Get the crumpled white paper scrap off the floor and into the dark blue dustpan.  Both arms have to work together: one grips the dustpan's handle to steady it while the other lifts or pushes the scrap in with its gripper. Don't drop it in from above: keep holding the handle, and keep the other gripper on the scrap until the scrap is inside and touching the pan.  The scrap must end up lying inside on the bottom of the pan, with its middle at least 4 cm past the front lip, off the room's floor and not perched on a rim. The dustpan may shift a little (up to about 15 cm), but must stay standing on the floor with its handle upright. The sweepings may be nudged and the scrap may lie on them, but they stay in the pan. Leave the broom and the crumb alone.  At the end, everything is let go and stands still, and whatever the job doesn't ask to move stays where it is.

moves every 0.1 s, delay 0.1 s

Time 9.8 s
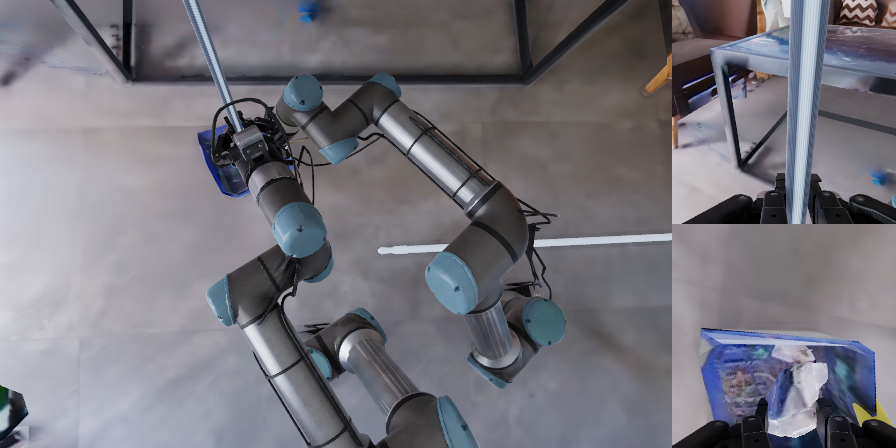C580 R482807347473596492528500404041 L472717332460553574588499548020

R433546512500493498490
R437558507500495498490
R448567501500497499490
R459572497
R471569495
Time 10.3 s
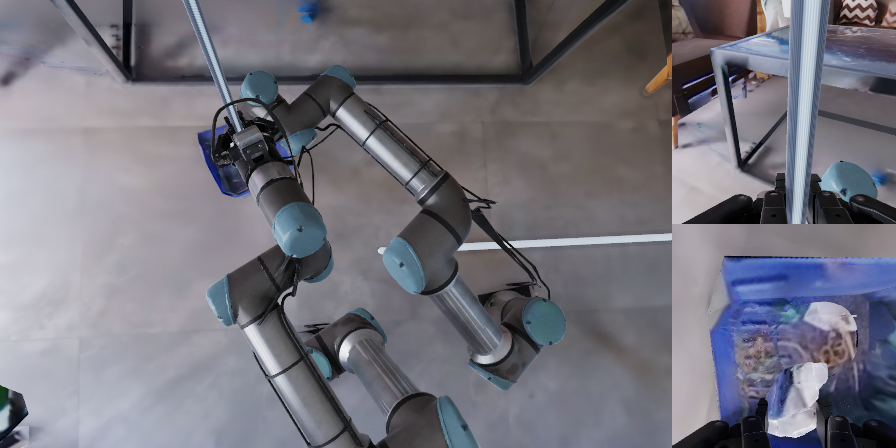C580 R462821351476596490535499406041 L472717332460553574588499548020

R480563494
R487551495
R492542496
R496531497
R498524497
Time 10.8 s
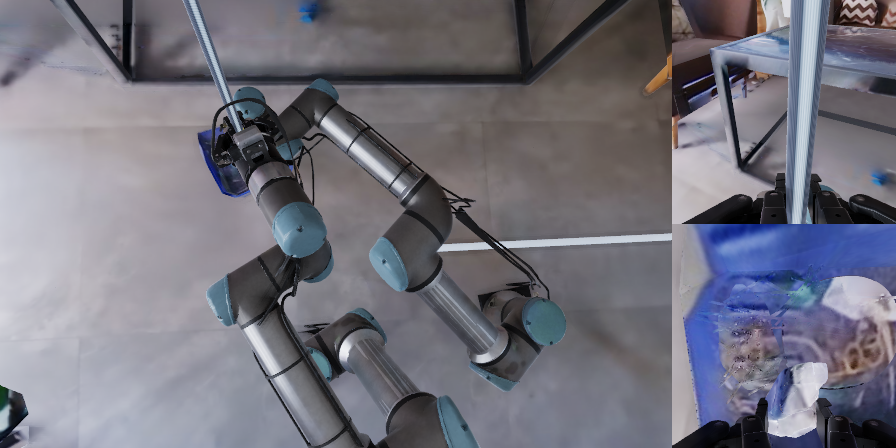C580 R456838350476597490535499406041 L472717332460553574588499548020

R499515498
R499510499
R499506499
R500504499
R500502499
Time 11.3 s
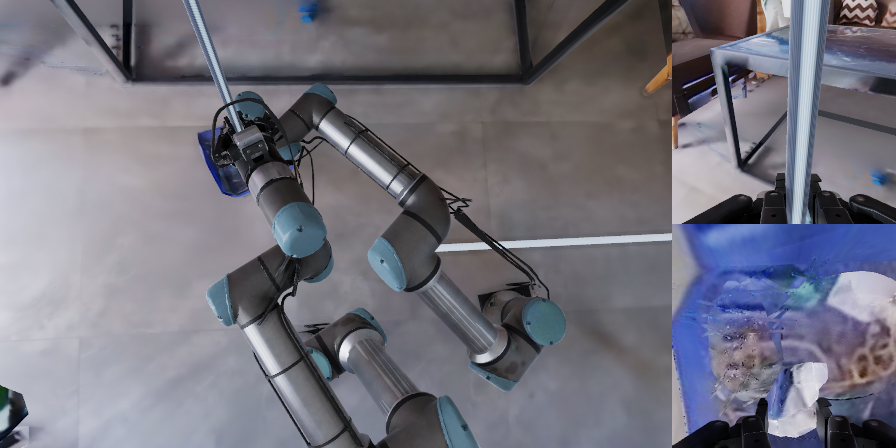C580 R456843349476597490535499406041 L472717332460553574588499548020

hold
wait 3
R500501499500500500523
R500501499500500500523
R500501499500500500523
R500500499500500500523
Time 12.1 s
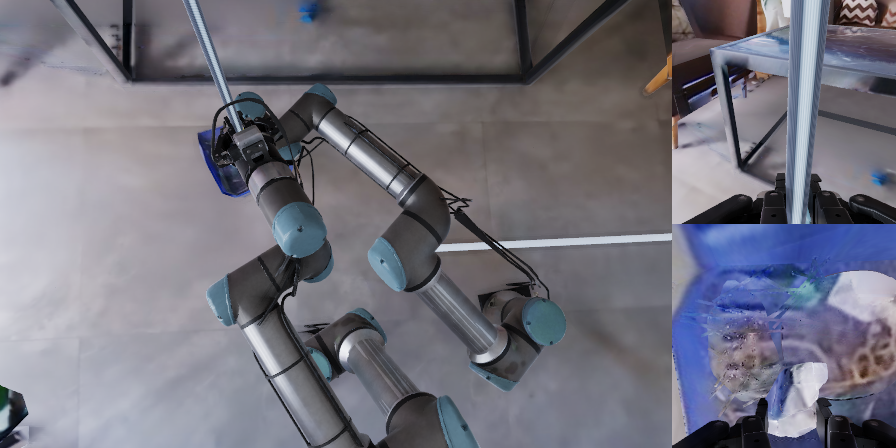C580 R456843349476596490535499406041 L472717332460553574588499548020

R501495500500500500523
R502489501500500500510
R504476502 L500500500500500500540
R506464503 L500501500500500500540
R509449505 L500500500500500500540
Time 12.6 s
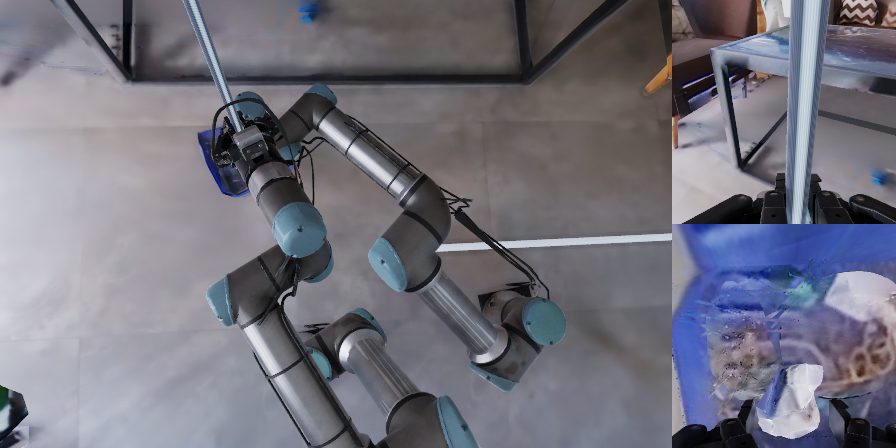C580 R456841349476597490535499406064 L472717332460553574588499548020

R511437506 L500500500500500500540
R512435506 L502499496500500500540
R512436506 L504497493500500500540
R511445505 L509494484500500500536
R509453505 L513491477500500500528
